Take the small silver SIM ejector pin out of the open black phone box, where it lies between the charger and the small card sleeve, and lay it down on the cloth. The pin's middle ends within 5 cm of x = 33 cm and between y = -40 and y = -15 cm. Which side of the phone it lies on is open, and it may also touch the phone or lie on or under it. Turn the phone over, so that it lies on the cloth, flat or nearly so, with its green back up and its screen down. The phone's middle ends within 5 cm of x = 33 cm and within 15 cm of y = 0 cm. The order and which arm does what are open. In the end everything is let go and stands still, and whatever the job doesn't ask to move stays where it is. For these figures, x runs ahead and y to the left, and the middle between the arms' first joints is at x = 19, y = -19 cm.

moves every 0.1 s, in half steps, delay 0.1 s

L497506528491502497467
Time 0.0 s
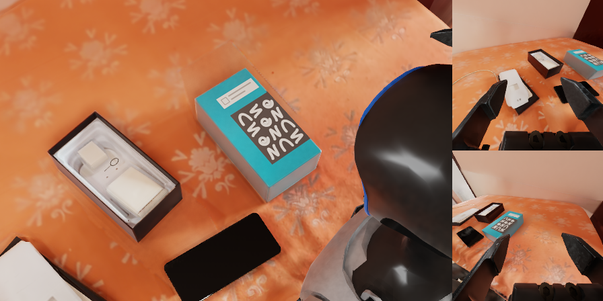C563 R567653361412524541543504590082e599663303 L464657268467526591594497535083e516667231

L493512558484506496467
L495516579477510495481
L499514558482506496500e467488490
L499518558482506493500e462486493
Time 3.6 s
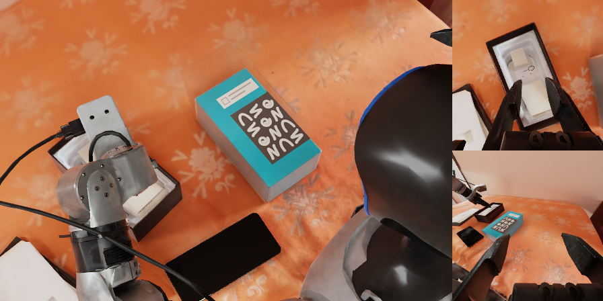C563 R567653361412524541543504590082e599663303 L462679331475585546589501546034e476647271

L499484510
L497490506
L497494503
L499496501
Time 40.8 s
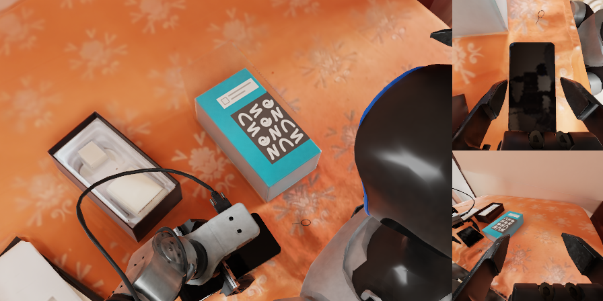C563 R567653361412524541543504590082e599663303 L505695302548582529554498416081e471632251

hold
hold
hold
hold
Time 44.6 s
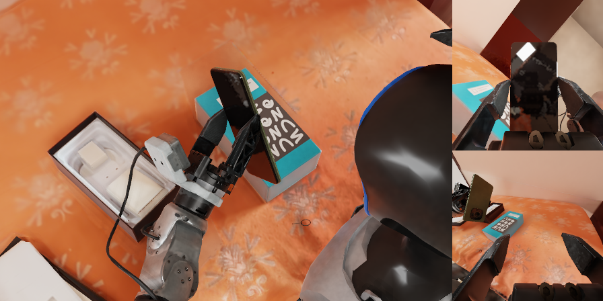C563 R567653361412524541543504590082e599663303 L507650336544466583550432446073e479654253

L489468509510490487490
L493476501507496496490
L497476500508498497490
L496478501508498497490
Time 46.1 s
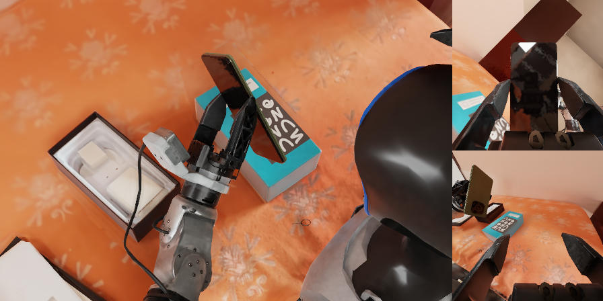C563 R567653361412524540542504591082e599663303 L505645338535458584547431445073e480657255

R443504489490474524500e493504510
R428502482486466531500e492506514
R418500475481460537500e489508517
R409498470476458541500e486508520
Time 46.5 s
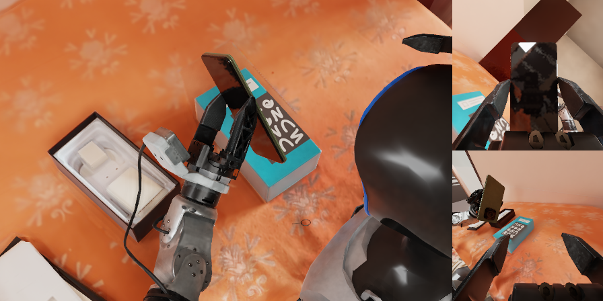C563 R557654359404513525527516595082e598664305 L505645338535458584547431445073e480657255

R406496464472456546500e483508520
R405494457466456546500e483508520
R408494454462456544500e482508521
R412494450459458541500e482508521
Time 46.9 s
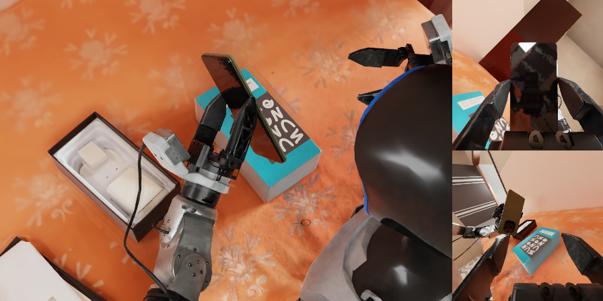C563 R541654354401490500497536593082e595666308 L505645338535458584547431445073e480657255

R419494451457462539500e482508519
R427496451455466534500e480506517
R433500454455468526500e482506516
R442502457458472520500e482504516
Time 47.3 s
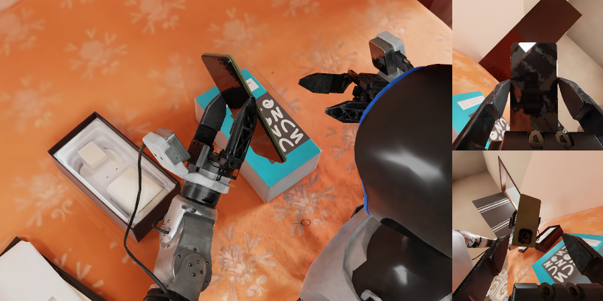C563 R527655346407467485469555578082e592667312 L505645338535458584547431445073e480657255

R449504461462476516500e485504513
R459506468468480510500e487504510
R469504475476486507500e490502510
R479500482483490506500e493502507
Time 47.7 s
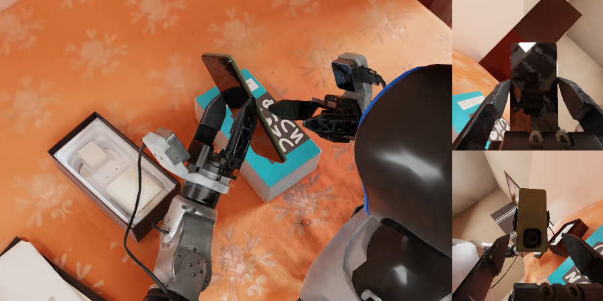C563 R518657340411457482456567559082e590667314 L505645338535458584547431445073e480657255

R489496489492494506500e496502504
R493492496
R496492499
R499492499
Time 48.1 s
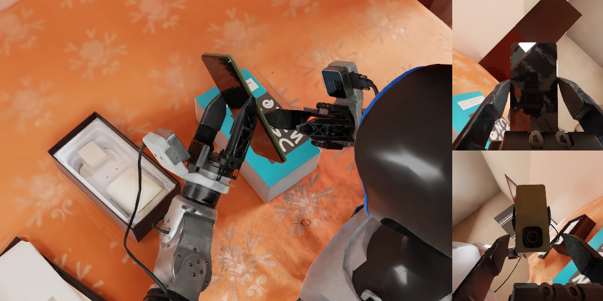C563 R517658338412456482454570554082e590667314 L505645338535458584547431445073e480657255

R499492499
R497492497
R497492497
R499494499
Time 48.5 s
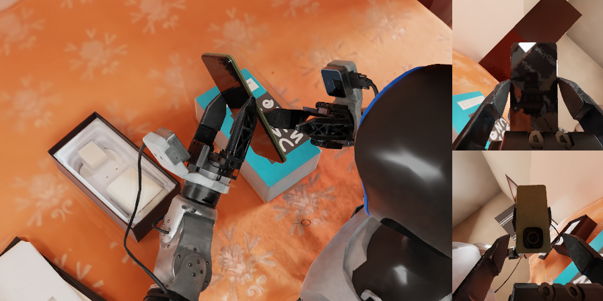C563 R516658338413455482453570554082e590668314 L505645338535458584547431445073e480657255

hold
hold
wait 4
R491496497
R484492496501500499500
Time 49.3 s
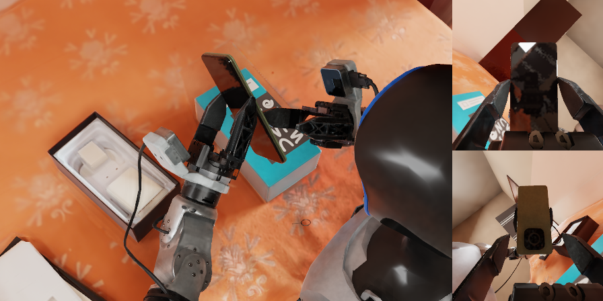C563 R516657338413454481452569554082e589668315 L505645338535458584547431445073e480657255

R479490493
R482492493501500499500
R482492493
R486494494503500500500
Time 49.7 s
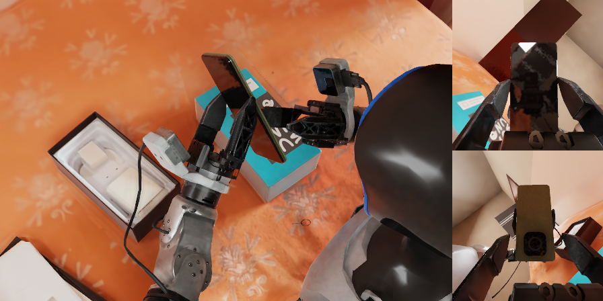C563 R513655337413454481452569555082e588668315 L505645338535458584547431445073e480657255

R487496496
R487498496
R487498496
R487498496
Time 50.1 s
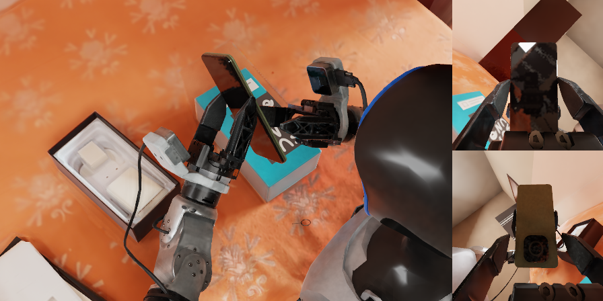C563 R511654336413454481452568555082e586669315 L505645338535458584547431445073e480657255

R487498496
R487498496
R490498496
R493500496
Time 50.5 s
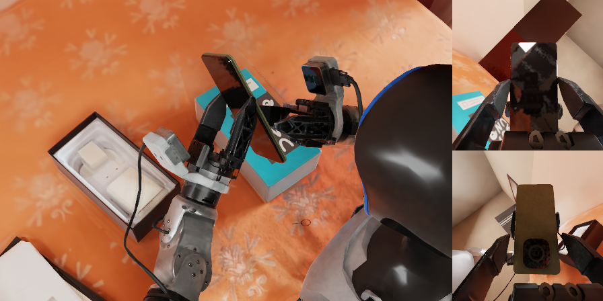C563 R509653336413454481452568555082e585669315 L505645338535458584547431445073e480657255

R493500496
R490500496
R489498494
R489498494
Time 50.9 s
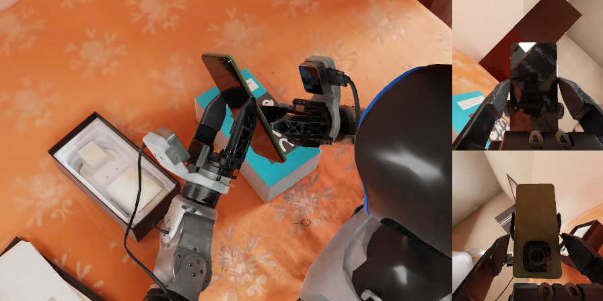C563 R508652336413454481452568555082e584669315 L505645338535458584547431445073e480657255

R489498494
R489498497
R490500496
R494502497
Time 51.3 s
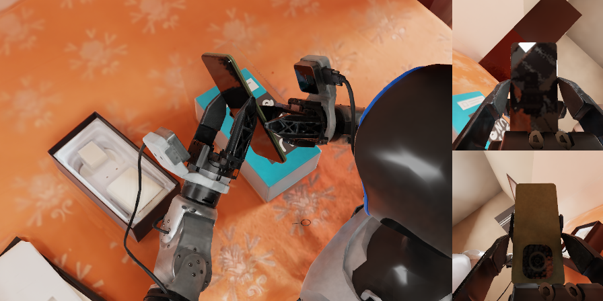C563 R506651335413454481452568555082e583669315 L505645338535458584547431445073e480657255

R497502497
R497502497
R497504497
R497504497
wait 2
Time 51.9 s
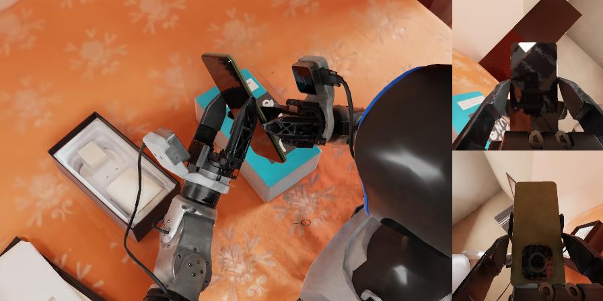C563 R505651335413455480452568556082e583670315 L505645338535458584547431445073e480657255

hold
hold
R500500500501500499460
R501500501501500499460
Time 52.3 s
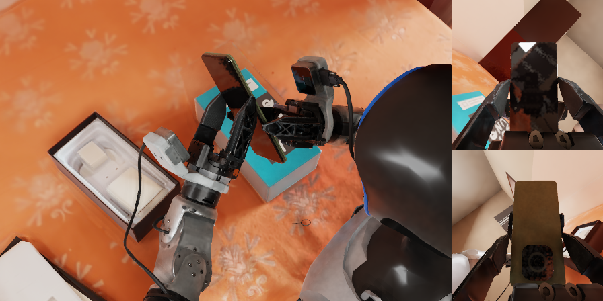C563 R505651335413455480452568556077e583670315 L505645338535458583547431445073e480657255

R501498501500500500460
R501500501500500500460
R501500501500500500460
hold
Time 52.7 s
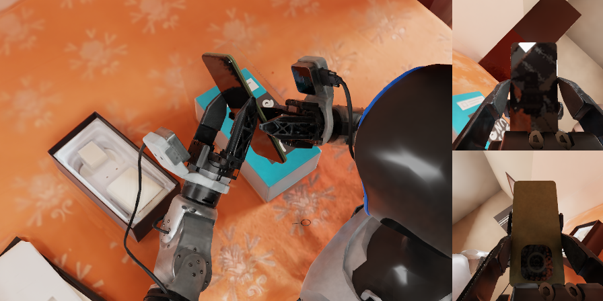C563 R505652335413455480452568556072e583670315 L505645338535458583547431445073e480657255

hold
L500500500500500500514
L500500500500500500510
L500500500500500500508
L501504499
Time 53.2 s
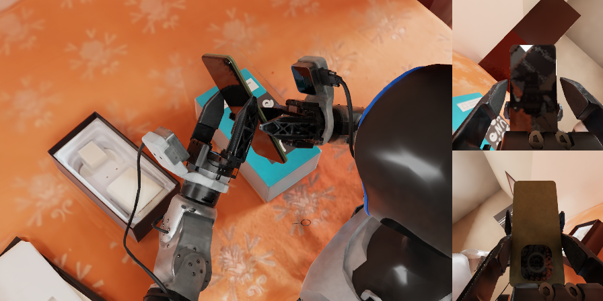C563 R505652335413456480453568556072e583669316 L505645338535457583547431445081e480657255

L503504500
L503504500
L496508490
L490512479
L486512472497498500500
L484508470
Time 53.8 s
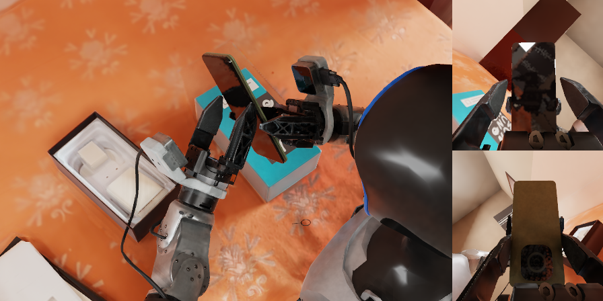C563 R505652335413455480453568556072e583669316 L504646336536458584547431445081e480656253

L483506472e512506467
L481508473501496499500e515508467
L484506473
L486504478
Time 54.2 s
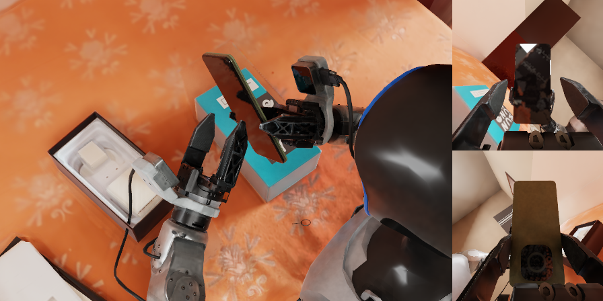C563 R505652335413455480453568556072e583669316 L501648331533458584547430446081e482656248

R501500496504500499490 L483500478501496501500
R503502491507498496490 L480496478500492500500
R504502487511496494490 L476492476501488499500e514498469
R501504484513494493490 L473490476501488499500e515500470
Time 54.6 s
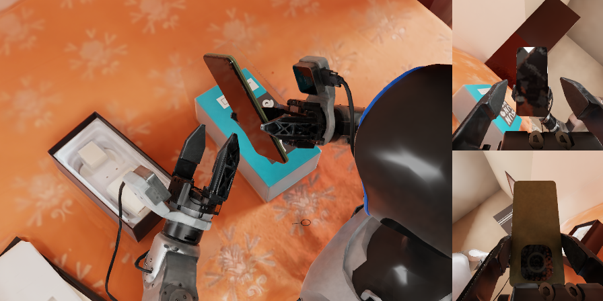C563 R506652335412456480453568557072e583669316 L499648327532458585550431448081e482655244

R501506484513494493490 L473490479500488500500
R501508484513494493490 L476490479500490503500
R503506483513494493490 L474492478500488500500
R503506483513494493490 L474492478500488500500
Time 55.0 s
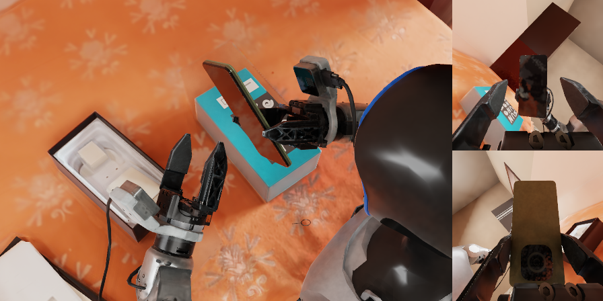C563 R506652333412461475454566560072e585669317 L494647323526458587553431451081e484654239

R504506482515494493490 L474492478501490499500
R504508479517494491490 L474492478501490499500e517498474
R505510477518492490490 L473494476501490499500e520500474
R505510477520492489490 L474492475500490500500
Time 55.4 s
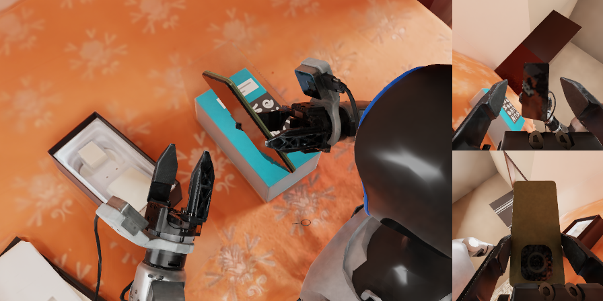C563 R507653330411466469454563563072e587668318 L490646319519457588555430454081e485652235

R504510482518494490490 L480492480500492503500
R505510474523492488490 L479496479500492500500
R507514470525490486490 L476498476500492500500
R508516469527490484490 L477500475499494499500e518498479
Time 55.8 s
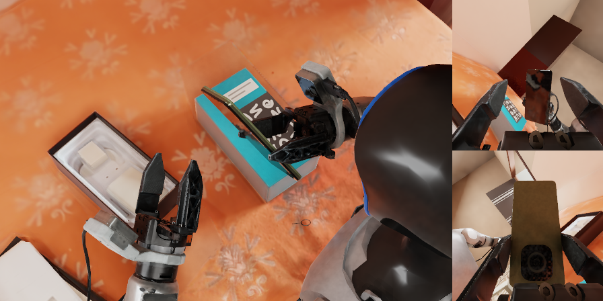C563 R508654327411475461455558568072e589666319 L487645316516457589558431457081e487651231

R507516470527490484490 L477500475499494499500e521502479
R505518469528490486490 L476500476500494500500
R505518469528490486490 L477502478499494504500
R501520470528492486490 L481504482499494501500
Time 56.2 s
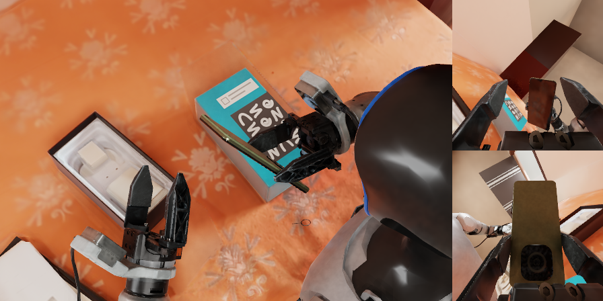C563 R510657321412490453455552573072e591664322 L483644312513457589559431458081e490651228

R500520472528492486490 L483504486497494500500
R500520472528492486490 L484504487e517508491
R500516480521494490490 L487504490e518514493
R498518479520494491490 L490506493
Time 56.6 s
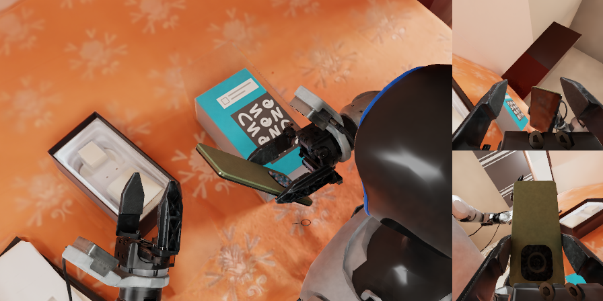C563 R510660316415504447454544577072e592663324 L481644309511456589560431459081e491650227

R496522479521494490490 L491508494496498501500
R494524475525492488490 L490510493496496499500
R494524477523494488490 L490508490
R494524477523494488490 L490506490e517510494
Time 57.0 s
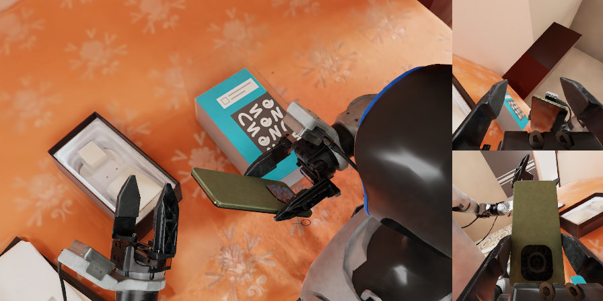C563 R509663311418514444452538579072e591662326 L480644309510457589561432460081e493652226

R493526479523496488490 L490506490499496499500e518514496
R491526477521494490490 L491508492
R491526477521496490490 L490510493494496500500
R491520483518496493490 L491508494
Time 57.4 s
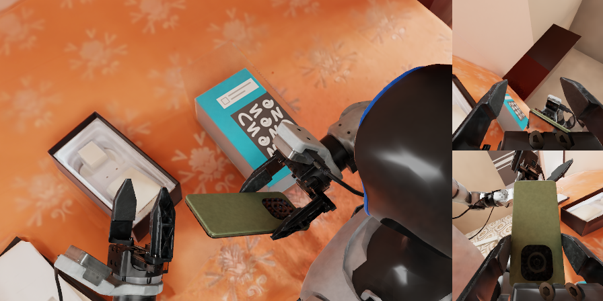C563 R508667307422526443451532581072e588662329 L479644307509456589561432460081e495653226

R493520485518496493490 L494508494
R491524483520496491490 L496508496e514512500
R491526480521496490490 L497508497e516516501
R490526479521496490490 L497508497
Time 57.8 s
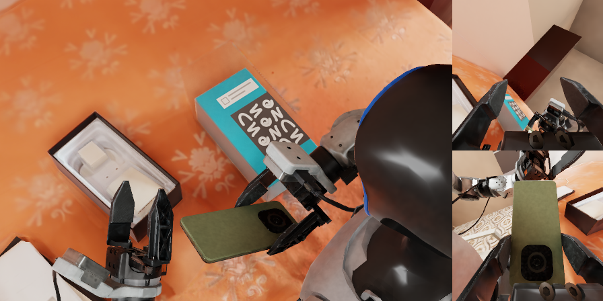C563 R507670303426536442449527582072e584663331 L478644307508455589561432460081e496654226

R491520486518498493490e476496516 L496510499
R491524489518496493490e476494516 L496506499
R493526487518496493490 L499504499
R493530485520494491490 Le513516504
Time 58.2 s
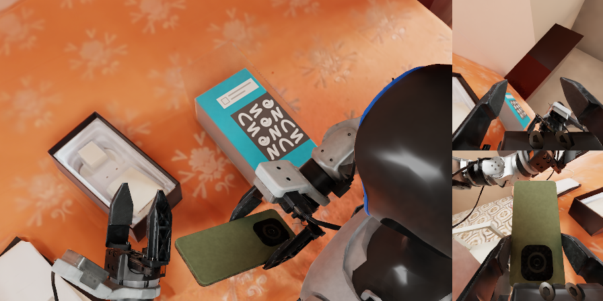C563 R506674299431545444447521582072e579663333 L478645307508457590562431462081e497655226

R491532489523496488490 Le514516506
R491524497518500493490
R493528501517500491490
R493532504520498491490
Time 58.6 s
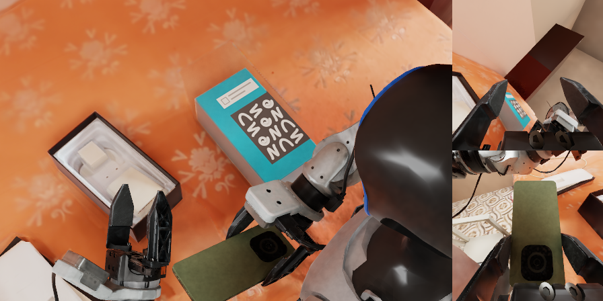C563 R505678295436554445444517581072e573663333 L478645307508458590561431462081e498656226

R489536503523496491490
R490538502525496491490
R492526506518500496490 Le510514507
R492526509517500494490 Le510516507
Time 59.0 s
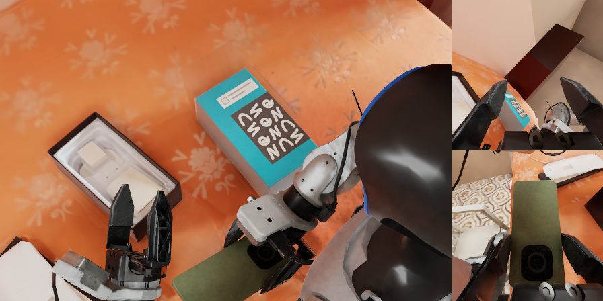C563 R505683294442563448441511580072e569663334 L478645307508458590561431462081e499657226

R490530510520500494490
R489536511524498493490
R490538510524498493490e470488510
R490530513518500496490e476488510
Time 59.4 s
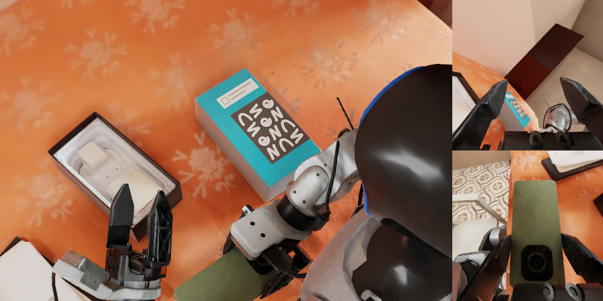C563 R505688293447570453438506578072e565662334 L478645307508458590561431462081e500658227

R493528507513500496490
R494528506511500497490
R489532509513500498490 Le507512507
R486520511510500501490 Le509512508
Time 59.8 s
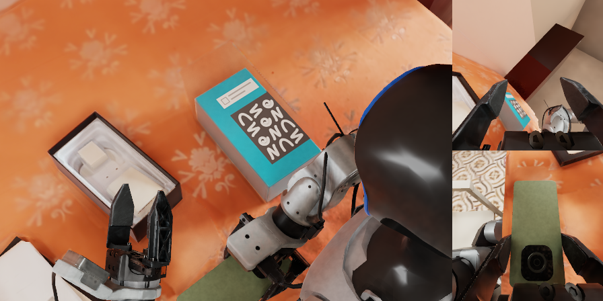C563 R505694293452576456436505577072e562661335 L478645307508457590561431462081e500658227

R486514511509502503490
R490514513507504501490
R492514514507504501490
R496512516507504501490
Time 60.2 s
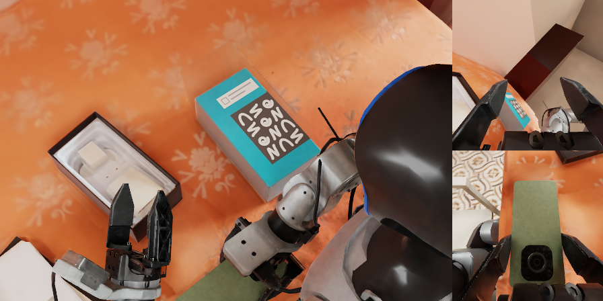C563 R504695292451576456436503576072e561661335 L478645307508457590561431462081e501660227

R497512517507504499514
R499512516507504499510
R500512517506504497508
R499512521508506497500
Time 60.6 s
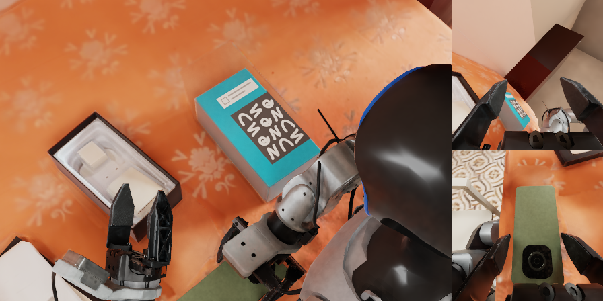C563 R503695292451575456435502576080e561661335 L478645307508458590561431462081e501660228

R500510517507504499500
R500510514506504497500
R502496513
R504482510
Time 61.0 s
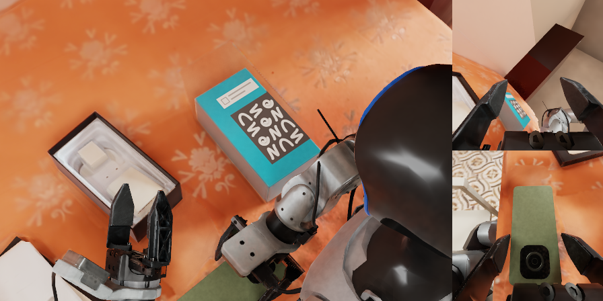C563 R503695293450575457436501577080e561661335 L478645307508457590561431462081e501660228

R506472508
R503464497
R503460497494496509500
R503458497490496513500
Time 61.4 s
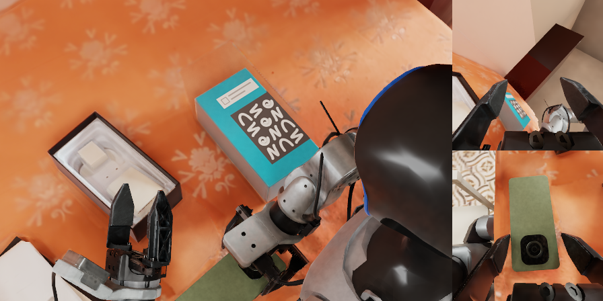C563 R505694297453580462438501578081e561661336 L478645307508457590561431462081e501660228

R504460496489496514500 Le507510507
R504462493487496513500 Le507510507
R503462491489496514500e514482522
R501464493490496513500e514480522
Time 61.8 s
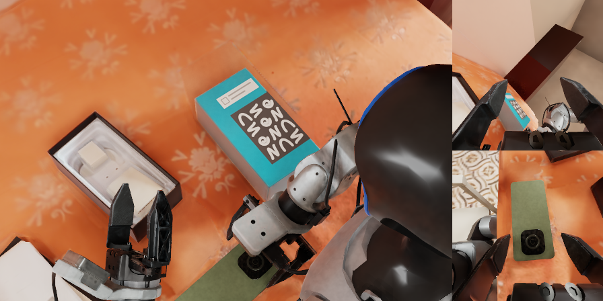C563 R507691299450577461438500579081e564659338 L478645307508457590561431462081e502661228

R500468486489494511500
R500470483489494511500
R498470490492496511500
R500470489490496510500
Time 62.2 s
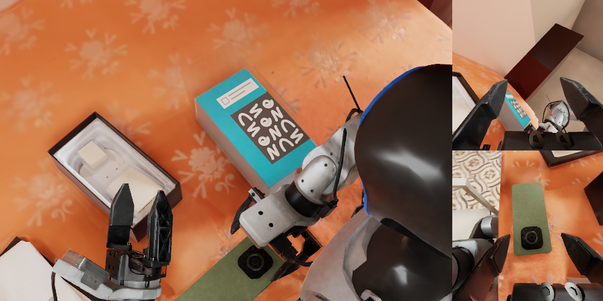C563 R508689300448575459438500579081e567657341 L478645307508457590561431462081e502661228

R498472490490496510500
R498472490490496510500
R498472490492496511500
R498472490492496511500
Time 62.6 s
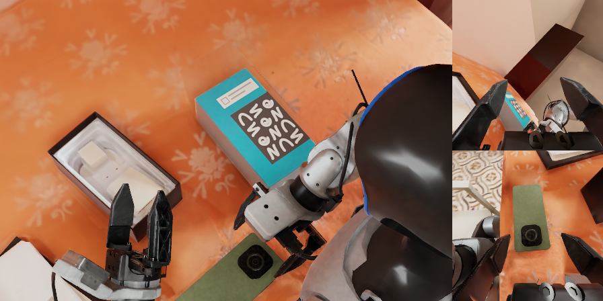C563 R509687301447573458438501579081e569656342 L478645307508457590561431462081e502661228

R498474490493494510500 Le504510507
R498474490493496510500 Le506510508
R498474490493496510500
R498472490492496511500e510484513
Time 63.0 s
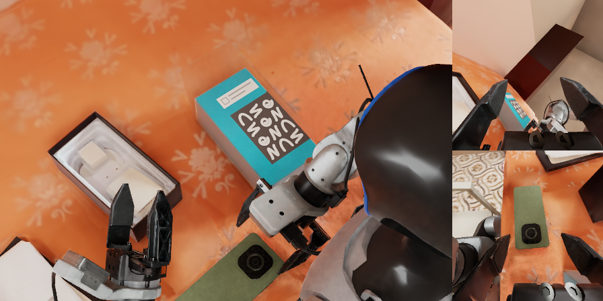C563 R510686302446572457438500579081e571655343 L478645307508457590561431462081e503662229

R498474490490496510500e509482514
R498474487490494510500
R497476486492494509500
R498478487494496509500
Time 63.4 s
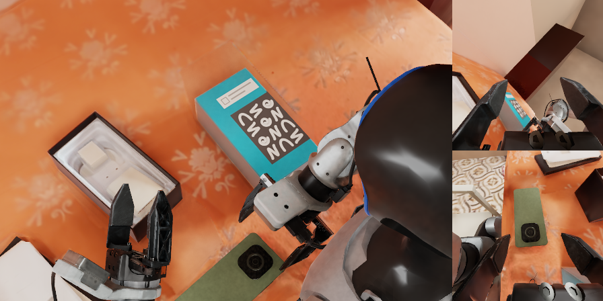C563 R511684303444570456438501579081e574653344 L478645307508458590561431462081e503662229

R497480486494496509500
R494480486494496509500
R493482487496496507500
R494482489496496507500
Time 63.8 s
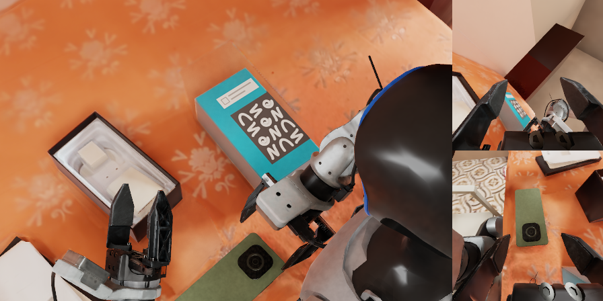C563 R511684303444570455438501578081e574652345 L478645307508458590561431462081e503662229

R494482489494496506500
R496486490494496506500
R497492494
R497496497
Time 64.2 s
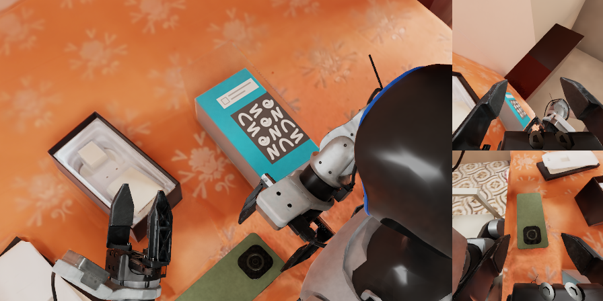C563 R511682302443568453437501578081e574652345 L478645307508458590561431462081e503662229

hold
hold
hold
hold
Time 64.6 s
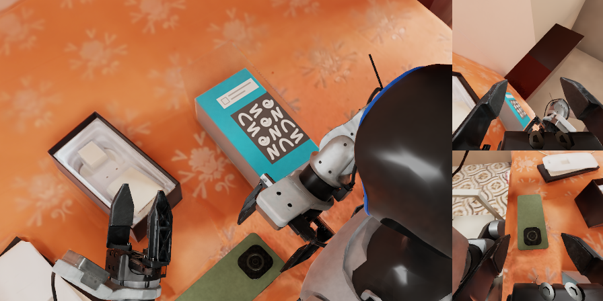C563 R511681301443567452437501577081e574652345 L478645307508458590561431462081e503662229

hold
hold
hold
hold
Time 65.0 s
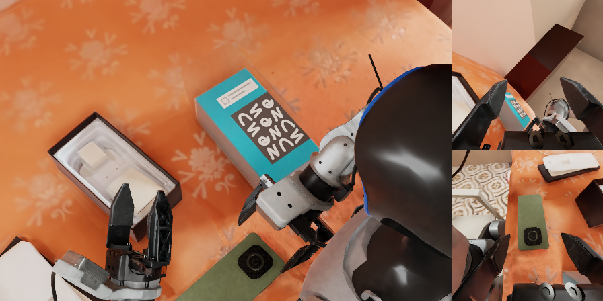C563 R511681301443567452436501577081e574652345 L478645307508458590561431462081e503662229

hold
hold
hold
hold
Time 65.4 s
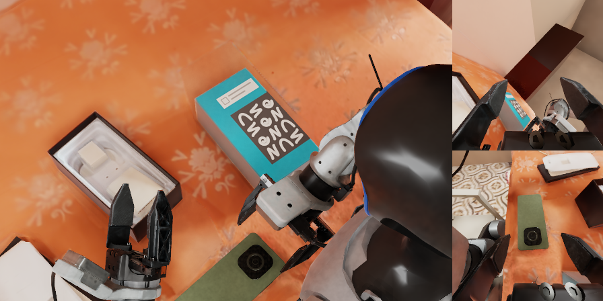C563 R511681301443567452436501577081e574652345 L478645307508458590561431462081e503662229

done
